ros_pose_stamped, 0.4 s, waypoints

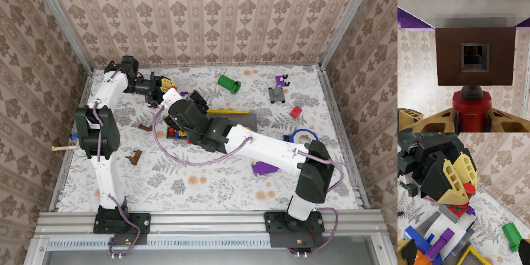R 321 76 280, 86 31 -41, 48 -76 43, 79. L 420 113 230, -5 -98 -17, 100 -5 -1, 19. Camera -158 1 948, 49 3 -87, 0 -100 -3
right_pose: {position: {x: 0.3215, y: 0.0757, z: 0.2797}, orientation: {x: 0.768, y: 0.342, z: 0.539, w: 0.041}}
right_gripper: {position: 0.0786}
left_pose: {position: {x: 0.4197, y: 0.1134, z: 0.2295}, orientation: {x: 0.553, y: 0.526, z: -0.470, w: 0.443}}
left_gripper: {position: 0.0188}

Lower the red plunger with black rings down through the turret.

right_pose: {position: {x: 0.3215, y: 0.0758, z: 0.2797}, orientation: {x: 0.768, y: 0.342, z: 0.540, w: 0.041}}
right_gripper: {position: 0.0795}
left_pose: {position: {x: 0.4206, y: 0.1131, z: 0.2211}, orientation: {x: 0.550, y: 0.522, z: -0.473, w: 0.447}}
left_gripper: {position: 0.0000}
